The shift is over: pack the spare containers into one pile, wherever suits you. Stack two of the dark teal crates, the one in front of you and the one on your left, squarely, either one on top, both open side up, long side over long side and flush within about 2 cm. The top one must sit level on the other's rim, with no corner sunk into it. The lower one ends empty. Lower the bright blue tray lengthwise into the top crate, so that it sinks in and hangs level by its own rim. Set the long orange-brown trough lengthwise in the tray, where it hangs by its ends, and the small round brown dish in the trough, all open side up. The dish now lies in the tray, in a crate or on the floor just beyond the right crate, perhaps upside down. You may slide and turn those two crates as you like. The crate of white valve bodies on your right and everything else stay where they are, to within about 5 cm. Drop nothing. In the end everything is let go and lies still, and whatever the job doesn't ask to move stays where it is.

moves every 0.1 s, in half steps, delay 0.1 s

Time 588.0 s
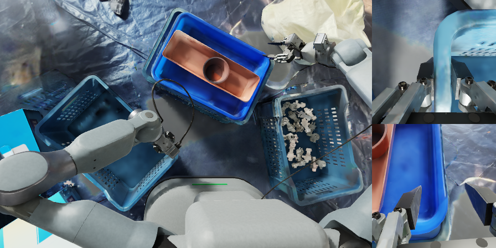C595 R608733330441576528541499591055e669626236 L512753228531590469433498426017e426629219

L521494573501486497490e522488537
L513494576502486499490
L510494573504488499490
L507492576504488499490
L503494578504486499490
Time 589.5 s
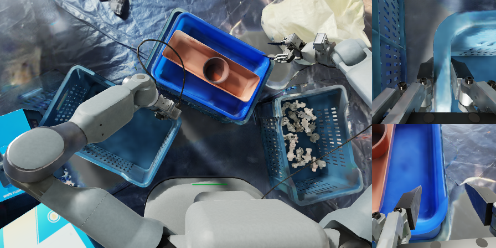C595 R608733330441576528541499591055e669626236 L513753261538590478454498411017e433627229

L500492500501500497526
L495494493502500499521
L496498489500502500506
L499498492
L499498496
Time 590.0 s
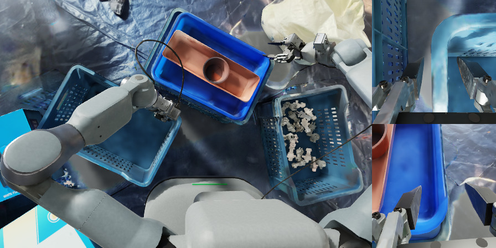C595 R608733330441576528541499591055e669626236 L513752260539590479454499411041e432627228

L499498496
L499498496
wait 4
L496486501
L492470503
L497436516500496504514
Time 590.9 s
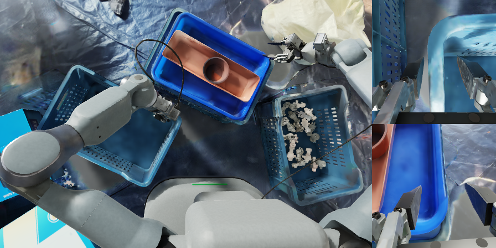C595 R608733330441576528541499591055e669626236 L512749260539590478453499412041e433625229

L501410525496492508514
L540412556488480519509
L571430576480468531500
L587440591480470539500
L577446597482468543500
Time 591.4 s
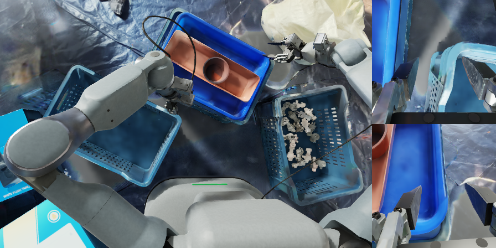C595 R608733330441576528541499591055e669626236 L522730271523593470475475406054e445615239

L535462594503486544500
L488480590521504545500e621428545
L447500554529520538500e571424514
L420514536537534531500
L415522512535538525500
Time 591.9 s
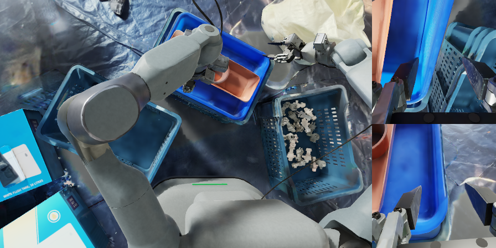C595 R608733330441576528541499591055e669626236 L518726290488599489476486404054e469602252

L426522502532536522500
L447516496521526516500e508462488
L467512493512516510500e521464494
L483502500507508506500
L492500496
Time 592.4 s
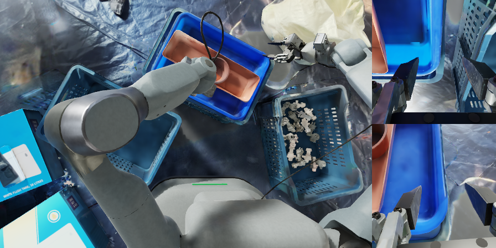C595 R608733330441576528541499591055e669626236 L506730291475596511458499409054e470595249

hold
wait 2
R496512501 L501514502
R493524505 L501528502
R483546506 L497554503
R481560511 L495570504e529534526
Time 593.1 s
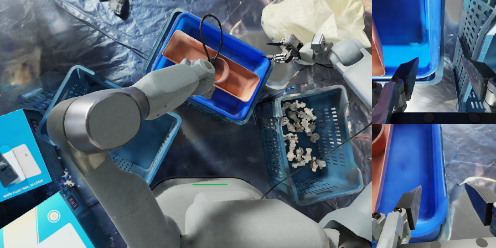C595 R607738331441576528541498591055e667629238 L506735292476596511458500409054e471597250

R487546505 L496550500e532516518
R488536507 L492540503
R481534513 L492544507
R479532508 L492544501
R485526506e472510521 L494534502
